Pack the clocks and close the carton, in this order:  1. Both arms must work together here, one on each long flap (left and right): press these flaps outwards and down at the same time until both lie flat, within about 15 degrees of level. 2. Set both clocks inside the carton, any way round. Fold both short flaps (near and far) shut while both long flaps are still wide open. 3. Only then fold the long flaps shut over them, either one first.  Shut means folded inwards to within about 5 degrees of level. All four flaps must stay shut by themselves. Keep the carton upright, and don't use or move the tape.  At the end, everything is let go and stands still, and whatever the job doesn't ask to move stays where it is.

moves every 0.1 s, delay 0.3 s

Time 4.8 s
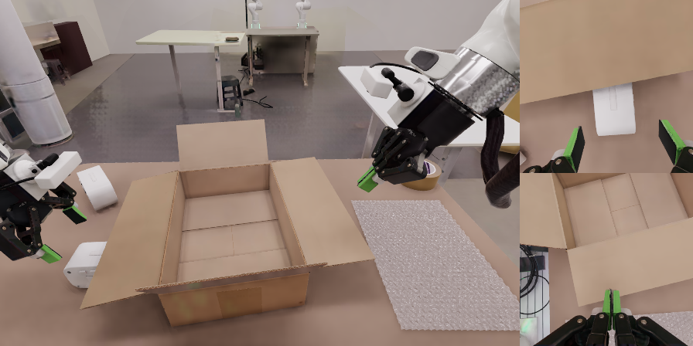C535 R541570337450586504508500600000e619496225 L410597328535594502507500400084e357496218

hold
hold
hold
hold
L504513502
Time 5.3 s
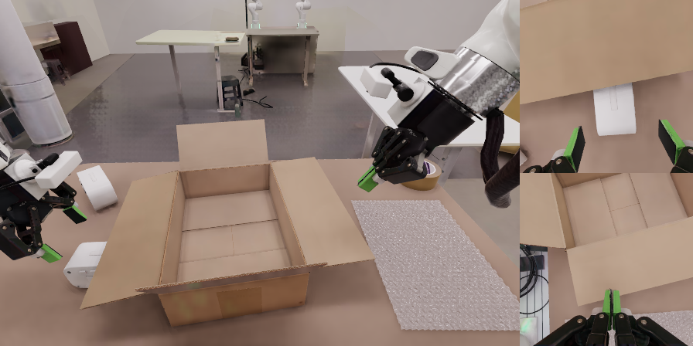C535 R541570337450587505509500600000e619496225 L410596328534594502507500400084e357496219

L508526503500501500500
L512537504
L513536504
L510527502
L507520501
L504512501
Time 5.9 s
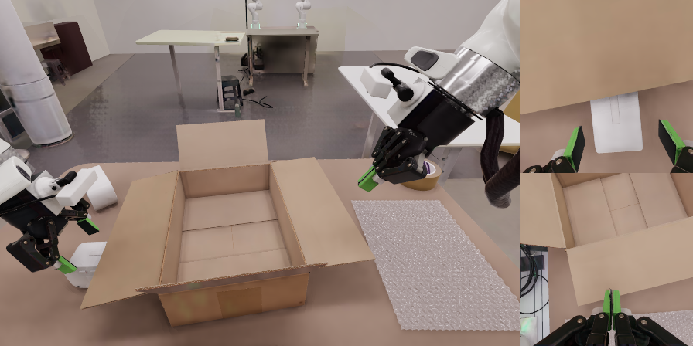C535 R541570337450587505509500600000e619496225 L414607329534594502506500400084e358493226

L503509501
L501506501500500500460
L501503501500501500460
L500502501500500500460
L500501501500500500460
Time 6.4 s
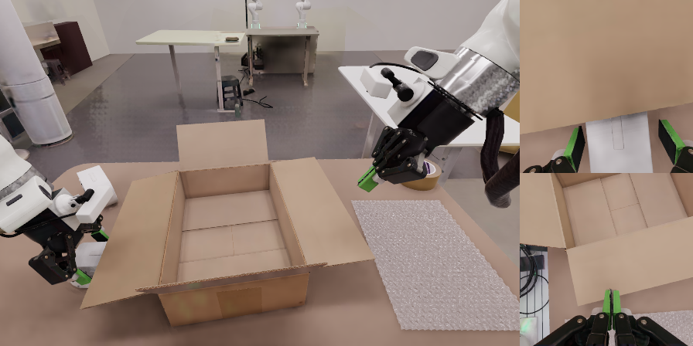C535 R541570337450587505509500600000e619496225 L417615329534594502506500400082e361491234

L500502501500500500460
L500502501500500500460
L500502500500500500460
hold
hold
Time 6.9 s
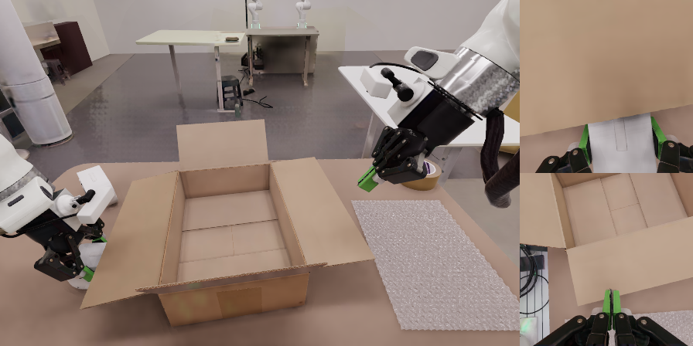C535 R541570337450587505509500600000e619496225 L417615329534594502505500400061e361491234

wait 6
L484500496
L469499492
L448496486
L443494483
L442490484
L444488485
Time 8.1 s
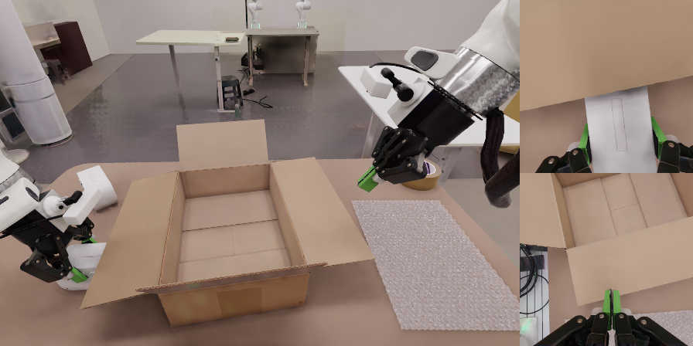C535 R541570337450587505509500600000e619496225 L409615328534594502506500400061e360492230

L448480486
L451473487
L483459495
L513450501500499500490
L540451506
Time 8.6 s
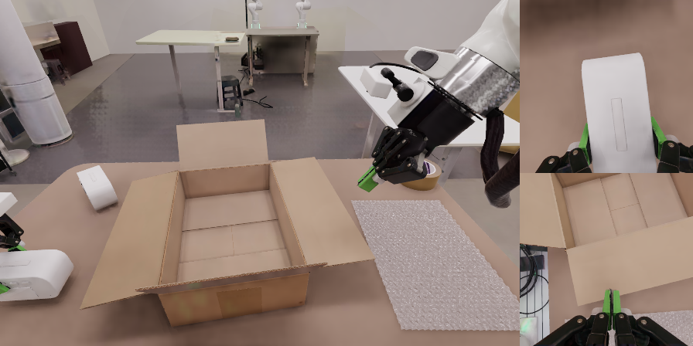C535 R541570337450587505509500600000e619496225 L380609320534594502506500400061e359498210

L543458506500498500490
L548470507500497500490
L553475508
L556481509
L555483510500498500490
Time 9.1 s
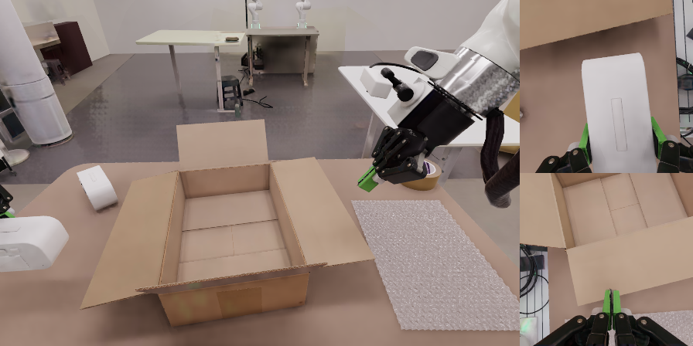C535 R541570337450587505509500600000e619496225 L391588321534594503508500400061e359503202

L555486510
L556487510
L557489510500498500490
L557490511
L556494510500498500490
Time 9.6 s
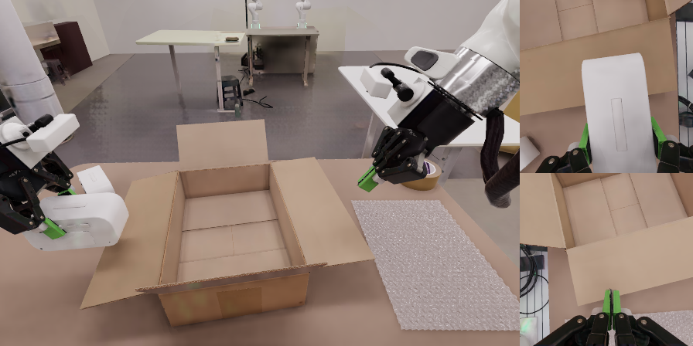C535 R541570337450587505509500600000e619496225 L421580326534594504510500400061e359498212

L557497511
L557505511500498500490
L556510511
L551520510500497500490
L548526509500497500490
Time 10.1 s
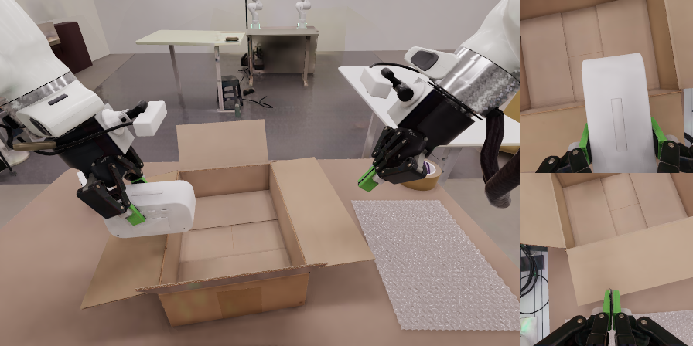C535 R541570337450587505509500600000e619496225 L451578331534594504512500401061e368490229

L539534508
L532536507501498499490
L519528505
L513520502
L505506501
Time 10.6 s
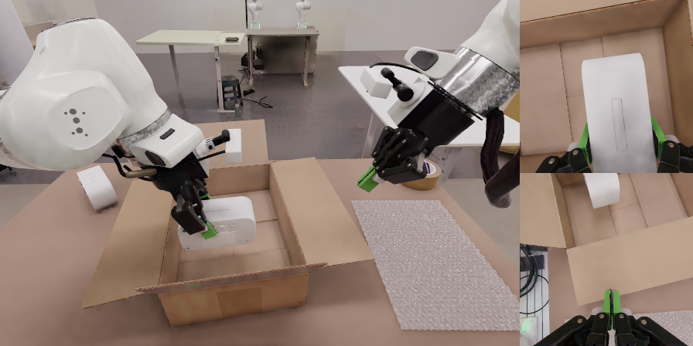C535 R541570337450587505509500600000e619496225 L475593336533594505516500401061e385486247

L502499501
L500494500
L500495500
L500498500
hold
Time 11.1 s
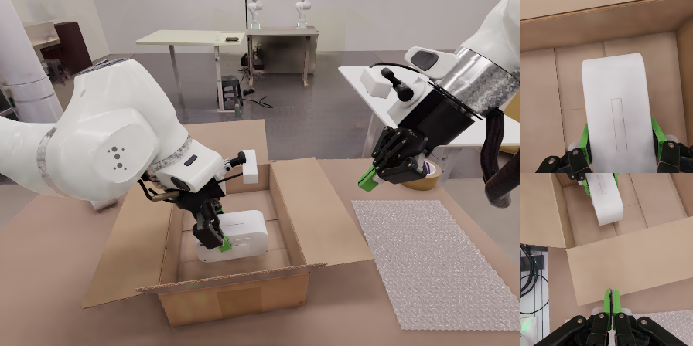C535 R541570337450587505509500600000e619496225 L480602337534594506517500401061e391487253

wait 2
L500510500
L500520500
L500525500
L501522500
L501515500
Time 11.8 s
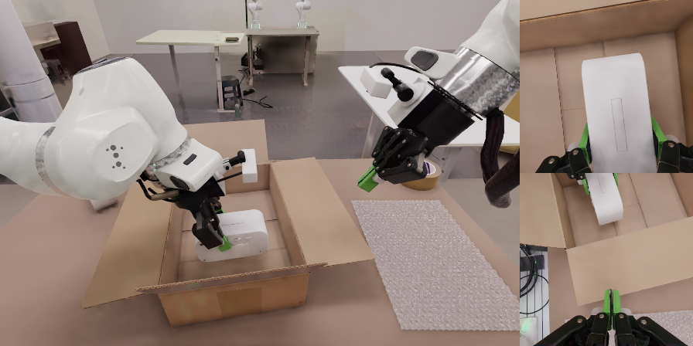C535 R541570337450587505509500600000e619496225 L479603337534594506517500401061e391487253

L501513500
L501507500
L500503500
L500500500500500500524
L500501500500500500524
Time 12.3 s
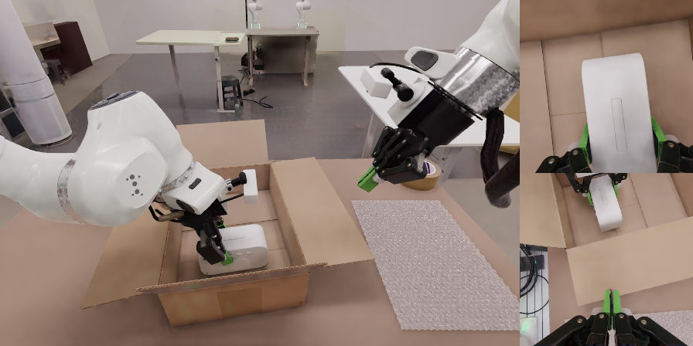C535 R541570337450587505509500600000e619496225 L480613337534594506517500401061e396488258

L500501500500500500524
L500501500500500500515
L500501500500500500506
hold
hold
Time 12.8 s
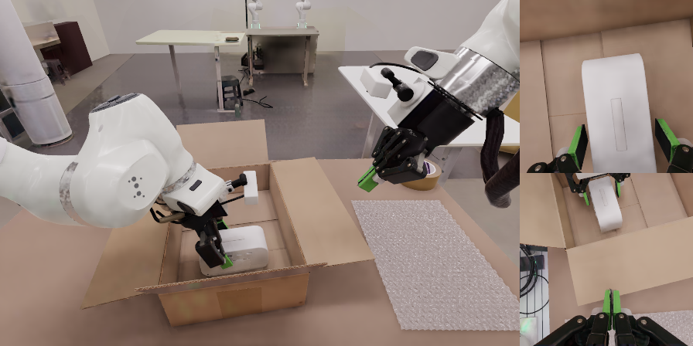C535 R541570337450587505509500600000e619496225 L480613337534594506517500401081e397488258

hold
hold
L494485499
L489469498
L474455502500503502500
L464455507500506503500
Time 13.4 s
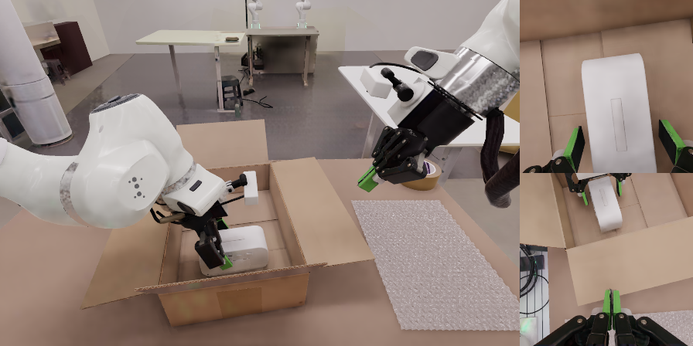C535 R541570337450587505509500600000e619496225 L480613337534594506517500401084e396488257

L455467518501511505500
L453476524501516506500
L449488529501516507500
L449492530502515506500
L449498529502514506500
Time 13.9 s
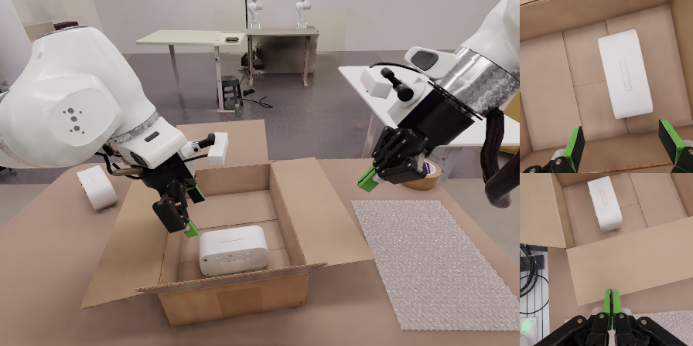C535 R541570337450587505509500600000e619496225 L464593342531595504504502400084e384486248

L449501530501513505500
L448502531501515506500
L449503532502518507500
L450503531502517507500
L450504531501516507500
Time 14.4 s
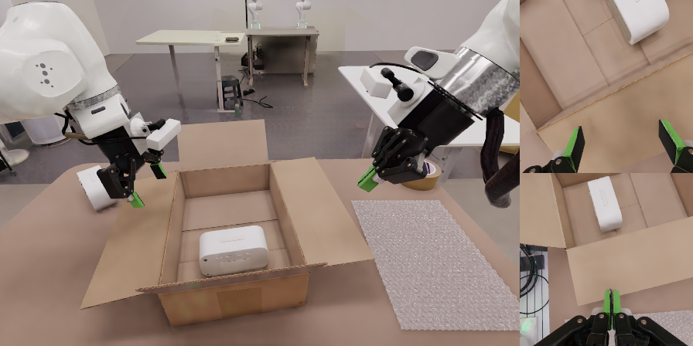C535 R541570337450587505509500600000e619496225 L437591357522598500476505403084e383487252

L448504531501515506500
L449503532501514506500
L449503531501513505500
L449504531501513505500
L453503530501512505500
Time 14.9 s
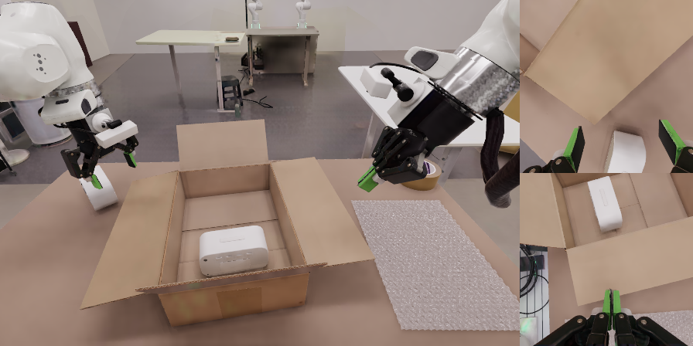C535 R541570337450587505509500600000e619496225 L410593374510599498447504415084e386489263

L456503528501510504500
L468501521500508503500
L476501515500506502500
L490500506500503501500
L497500501
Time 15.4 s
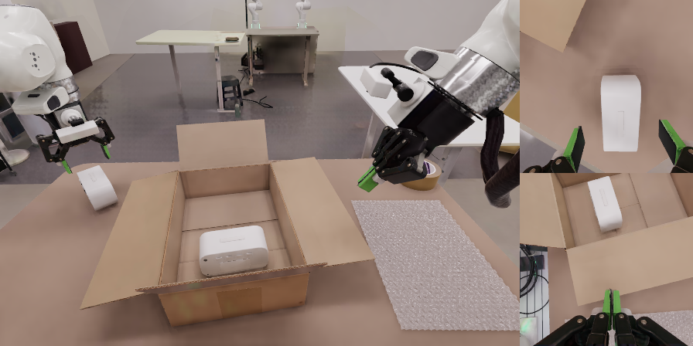C535 R541570337450587505509500600000e619496225 L385595389501600500430501429084e390492274

hold
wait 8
L500513502500502500500
L500527504500504500500
L500538506500503500500
L501538505
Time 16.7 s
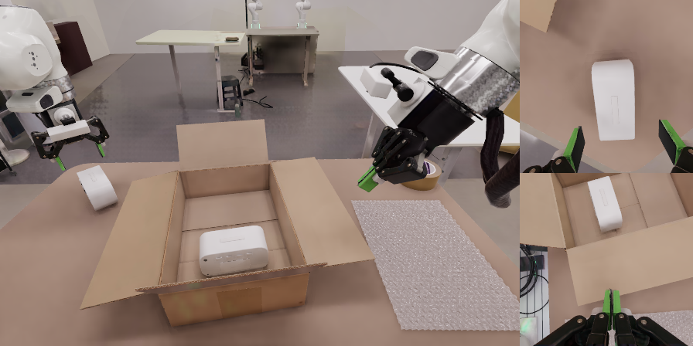C535 R541570337450587505509500600000e619496225 L381596391500600500427500432084e390494278

L501527502
L500520501
L499512502
L500510502
L500506502501501500460
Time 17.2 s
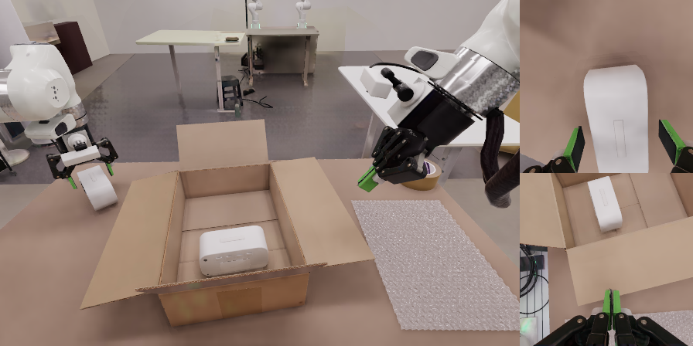C535 R541570337450587505509500600000e619496225 L381612392500600499425499434084e393497284

L500503501501500500460
L500501501500500500460
L500500501500500500460
L500500501500500500460
L500500501500500500460
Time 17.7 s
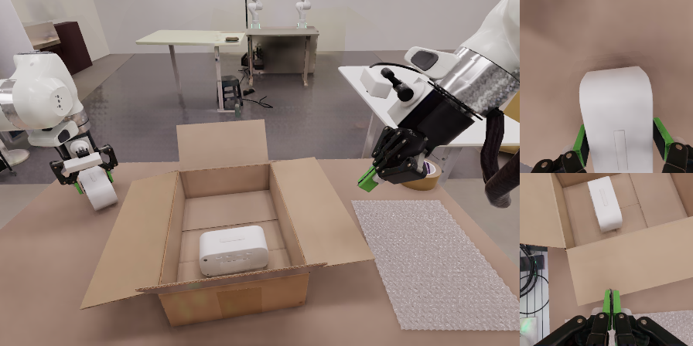C535 R541570337450587505509500600000e619496225 L381616393500600500424500435066e393498286

L500500501500500500460
L503483501
L506467500
L518450496500494500490
L527448494499488500490
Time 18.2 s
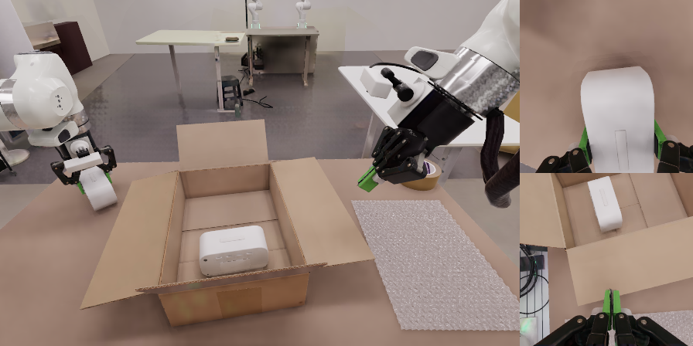C535 R541570337450587505509500600000e619496225 L381615393500600500424500435061e393498285

L538453494499486501490
L541456494499485501490
L547464491500484501490
L550469488500484501490
L554478487500486501490
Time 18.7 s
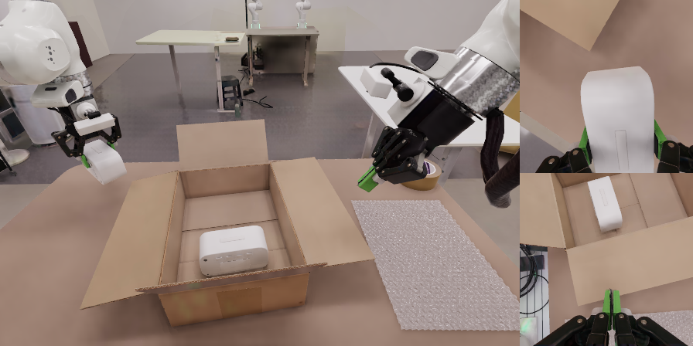C535 R541570337450587505509500600000e619496225 L395591392501600500437500423061e392493276

L555482487500487501490
L555487486500487501490
L556490485500487501490
L557496484500486501490
L556500484500485501490
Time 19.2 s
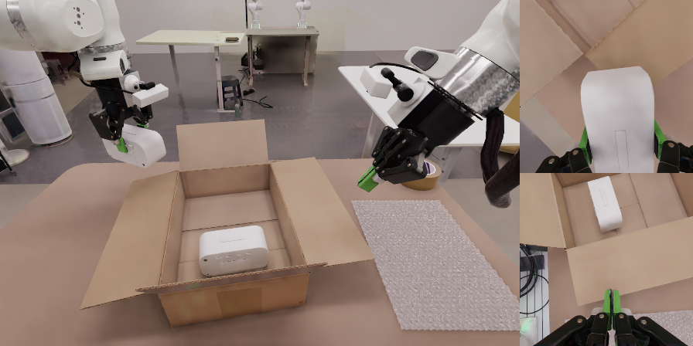C535 R541570337450587505509500600000e619496225 L424578386501600500460500408061e395492271

L554510482500485501490
L553516481500484500490
L548527480500484500490
L545533479500484500490
L538538480500486500490
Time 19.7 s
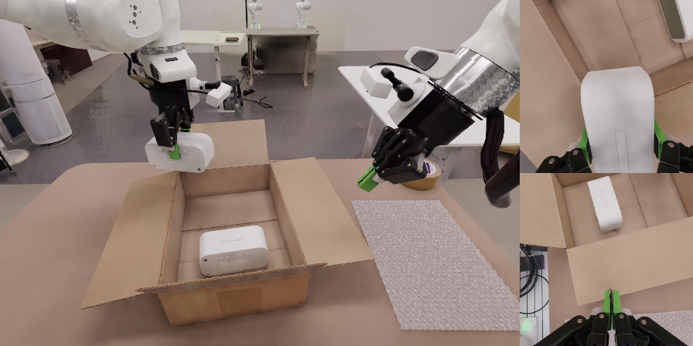C535 R541570337450587505509500600000e619496225 L454579377500600500486500401061e401493271

L533539481501487500490
L521531486501490500490
L514523490501494500490
L504508497500497500490
hold
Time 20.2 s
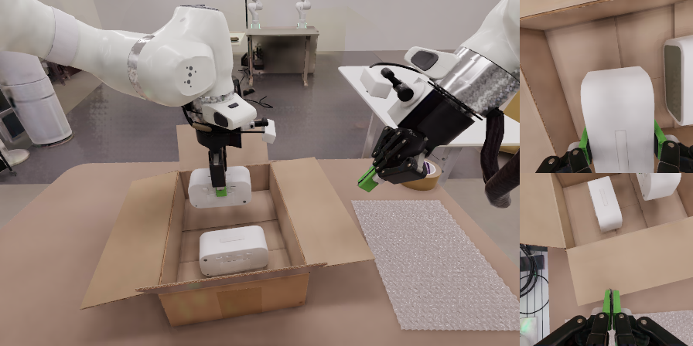C535 R541570337450587505509500600000e619496225 L475597367500600500513500401061e408495273

hold
hold
hold
hold
L500509499
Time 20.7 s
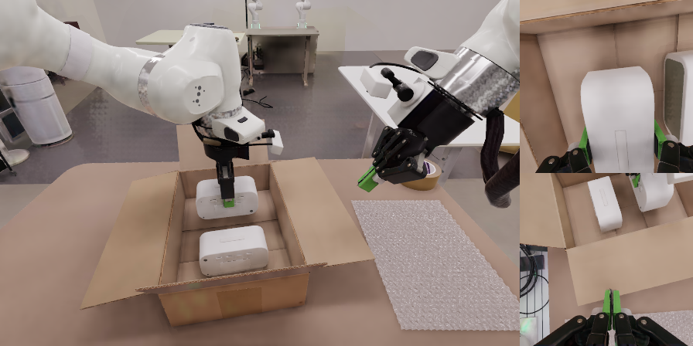C535 R541570337450587505509500600000e619496225 L477601365500600500517500401061e410496274

L500519499
L501526500
L501525502
L501517501
L500513501
L500507500
L500504501
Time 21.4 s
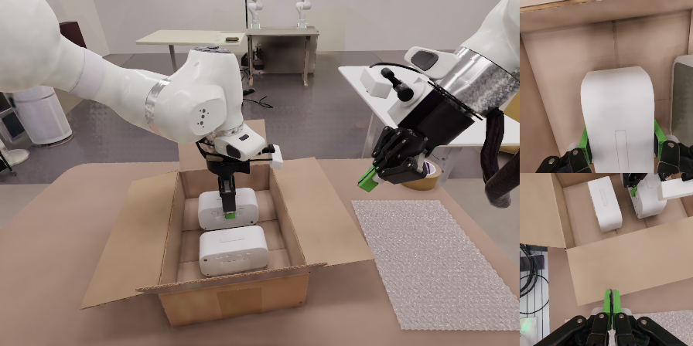C535 R541570337450587505509500600000e619496225 L477610365500600500517500401061e412498276

L500502501500500500524
L501502501500500500524
L501502501500500500524
L500501501500500500515
L500502500500500500506
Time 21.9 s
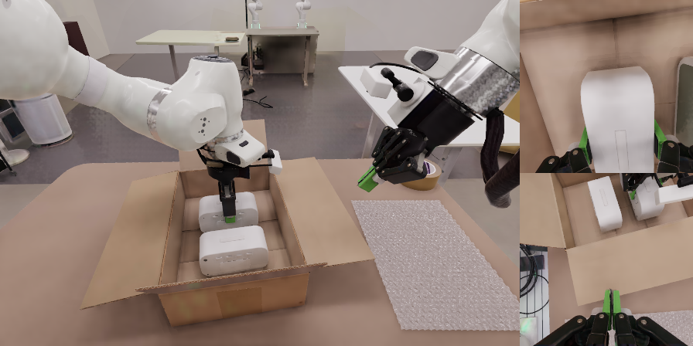C535 R541570337450587505509500600000e619496225 L477613365500600500517500401065e413498276

hold
hold
hold
hold
hold
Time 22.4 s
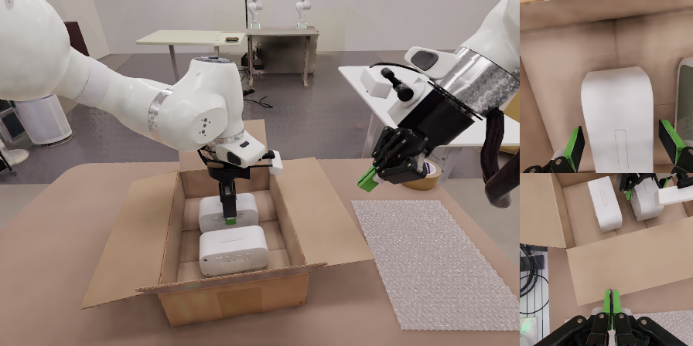C535 R541570337450587505509500600000e619496224 L478613365500600499517500401084e413498276

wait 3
R496497491499499500500 L500485500
R491494482499498501500 L500470500
R485489471500497502500 L497452505500500499460
R483489466501497503500 L494448511501500497460
R481490462500496502500 L491453524501500493460
R480490462500496502500 L491459532501500489460
R479490462500496503500 L489462538501500488460
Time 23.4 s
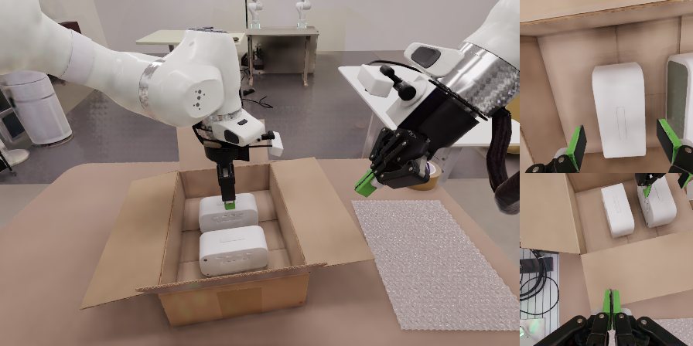C535 R537568329449586502505500600000e621499220 L477600367502600501517500401076e410496274

R479491462500496503500 L489462537501501488460
R479493462500496503500 L489465538501501488460
R478493463500496503500 L487469542501500487470
R476498464500496503500 L485475545501500487480
R475503465500495503500 L484477546501501487489
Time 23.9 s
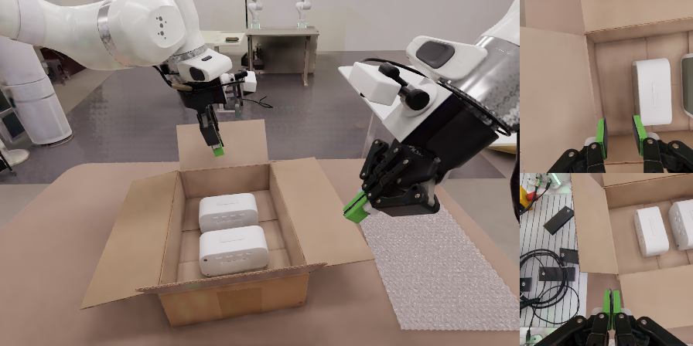C535 R526562310445583498497501600000e629507212 L471577385522598505517501401026e404495276

R471512471500495503500 L481487548502501486500
R470518476500496503500 L480495549502501486500
R474522486500497503500 L481514539502501486500
R478521493500497503500 L486525529502501486500
R485517499500497502500 L492528514502501489500
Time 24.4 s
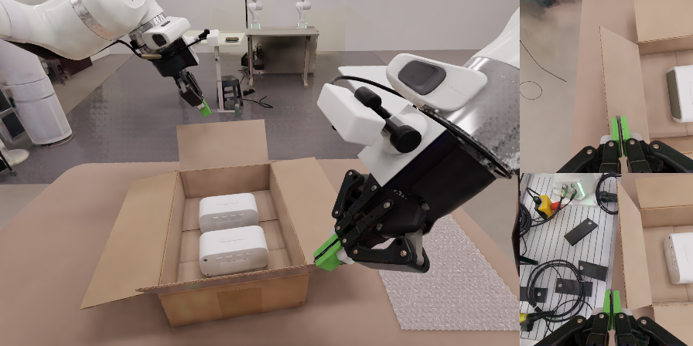C535 R514564292442581492488501599000e635511211 L461567409545589508518500402001e402501286

R488513499 L495521506501501493500
R494505500e495495503 L501507500500500497500
R498501500
hold
hold
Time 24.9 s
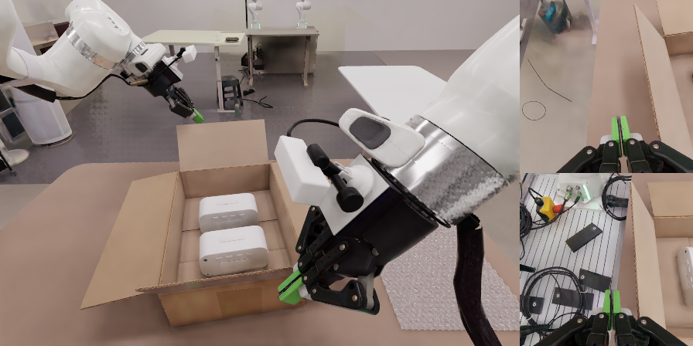C535 R505573289440579489483501599000e634506219 L454578419560579510517500401001e400506295

hold
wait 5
R498502512 L502500485
R496503525 L504501471
R493497540 L506492459
R492490544 L506483457
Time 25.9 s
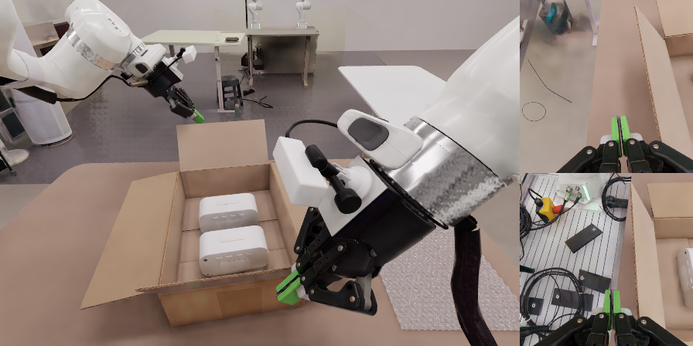C535 R505573289440579490483500599000e632505219 L455578419561579510517499401001e399505294

R493489546 L506484454
R494495545 L505492453
R493506545 L506503453
R492512543 L506507453
R491523537 L506517457
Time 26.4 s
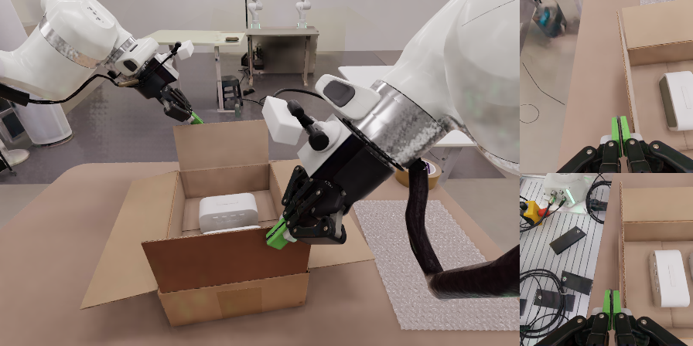C535 R501570309439579490484500599000e621496231 L459571398561579510517499401001e396495277

R492529534 L505525460
R493535528 L504536469
R494537524 L504539473
R495532515 L502535484
R497527509 L502529490
